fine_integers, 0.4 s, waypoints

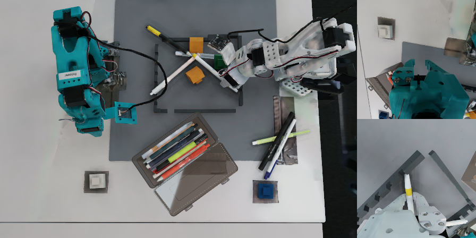R -33 -67 24, -6 35 -93, -76 59 27, 9. L -169 188 113, -16 -1 -99, 97 18 -16, 18. Camera -255 -14 863, 15 5 -99, 6 -100 -4
-3342,-6739,2416,-12679,27139,5371,865,-16864,18798,11295,-19355,-23228,1695,1802

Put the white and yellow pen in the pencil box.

-3272,-6785,2957,-12626,27224,5185,0,-16887,18708,11252,-19212,-23347,1712,1874
